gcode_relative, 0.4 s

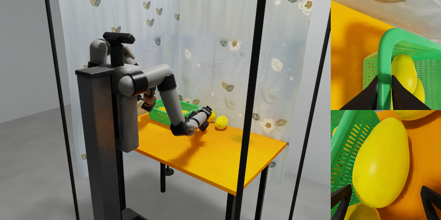R 550 -69 47, 55 66 -51, 32 -73 -61, 88. L 460 250 104, 63 48 -62, 71 -3 70, 16. Camera -812 -937 720, 72 60 -34, 64 -77 0

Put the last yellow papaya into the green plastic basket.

T1 G91 G1 X5.4 Y6.1 Z-4.5 A0.0 B0.0 C0.0 S89.4
T2 G91 G1 X0.0 Y0.0 Z0.0 A0.0 B0.0 C0.0 S9.2
